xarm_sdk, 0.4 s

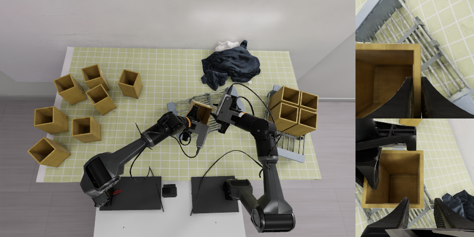R 294 -189 281, 57 47 -67, 82 -32 47, 30. L 261 -127 213, 27 -51 -81, -82 32 -48, 6. Camera 3 0 982, 35 -5 -94, -4 -100 4
right.set_servo_cartesian([294.1, -189.2, 281.1, 144.9, -34.4, 90.7])
right.set_gripper_position(256)
left.set_servo_cartesian([261.2, -126.9, 212.8, -149.6, -19.4, -122.5])
left.set_gripper_position(53)

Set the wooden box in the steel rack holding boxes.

right.set_gripper_position(254)
left.set_servo_cartesian([260.4, -126.2, 210.8, -149.8, -19.4, -122.4])
left.set_gripper_position(0)
